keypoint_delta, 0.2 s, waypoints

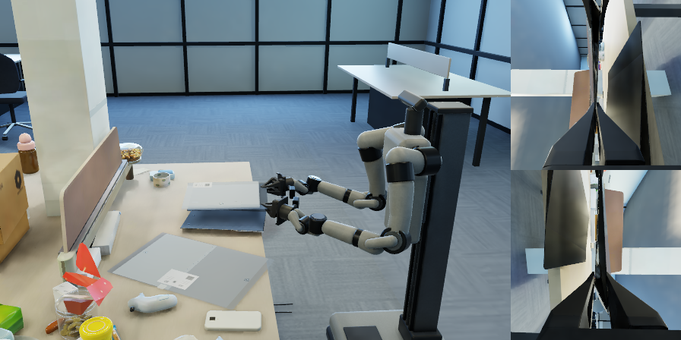R 35 759 1846, -90 1 -43, -1 -100 -1, 17. L 35 760 1682, -79 -1 62, 0 100 1, 3. Base. Camera 834, 0 34 94, 100 0 0

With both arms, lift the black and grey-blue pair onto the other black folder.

R497506477503483496502518497 L495505476499498498499507499 B500500499
